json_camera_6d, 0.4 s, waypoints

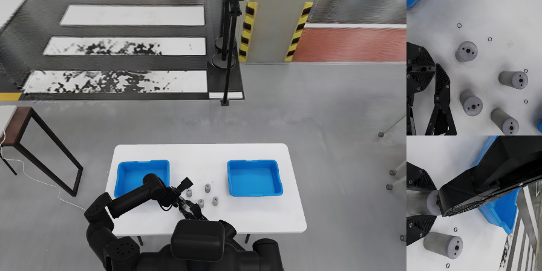R -117 406 1439, -59 -29 75, 75 -54 38, 35. L -117 376 1404, 24 34 91, 66 62 -41, 8. Camera 1458, 1 -56 -83
{"right": {"position": [-0.117, 0.406, 1.439], "rotation": [-0.294, -0.792, -0.535, 0.754, -0.536, 0.380], "gripper": 0.035}, "left": {"position": [-0.117, 0.376, 1.404], "rotation": [0.709, -0.701, 0.076, 0.662, 0.624, -0.414], "gripper": 0.008}}

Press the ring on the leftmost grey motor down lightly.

{"right": {"position": [-0.117, 0.406, 1.439], "rotation": [-0.295, -0.791, -0.535, 0.752, -0.538, 0.380], "gripper": 0.027}, "left": {"position": [-0.116, 0.376, 1.405], "rotation": [0.709, -0.702, 0.073, 0.662, 0.625, -0.414], "gripper": 0.008}}
